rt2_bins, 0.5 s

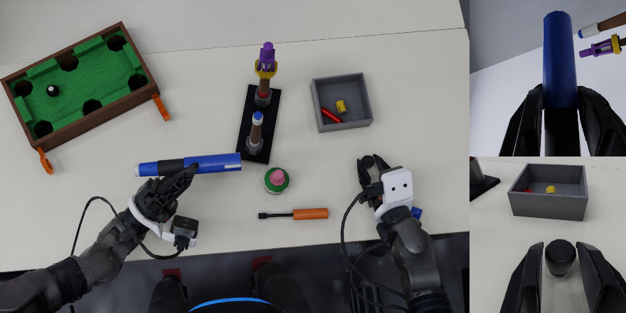R 289 -264 34, 93 18 -33, 19 -98 0, 24. L 274 44 176, 51 -76 40, 56 -6 -82, 27. Camera 75 -3 946, 26 -3 -96, -10 -100 0

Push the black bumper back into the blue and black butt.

0 128 129 150 129 128 129 255 124 125 117 115 168 126 255
